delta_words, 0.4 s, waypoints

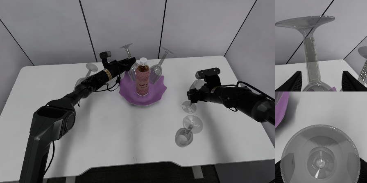R 247 560 387, -15 78 61, 97 0 23, 68. L -37 575 586, 72 6 70, 58 -61 -54, 50. Camera 702, 0 82 57, 100 0 0

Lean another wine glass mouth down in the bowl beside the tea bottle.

R left 43 up 78 away 11 tipnear 5 cw 8 tipleft 26 close 41 L left 23 up 36 near 60 tipnear 6 ccw 5 tipright 14 close 1
